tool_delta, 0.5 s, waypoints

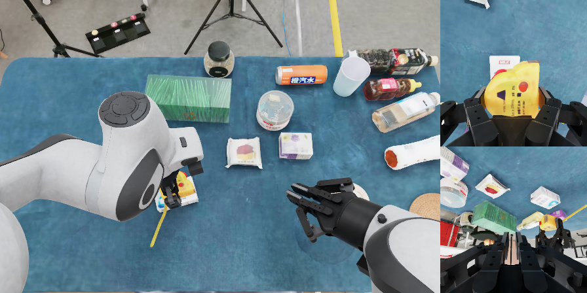R 141 570 129, -57 64 51, -66 0 -75, 11. L -117 696 178, 5 100 -8, 29 -9 -95, 66. Camera 839, -1 93 37, 100 1 0

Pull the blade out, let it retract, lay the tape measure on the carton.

R499500499500500500501 L484487573509498507460
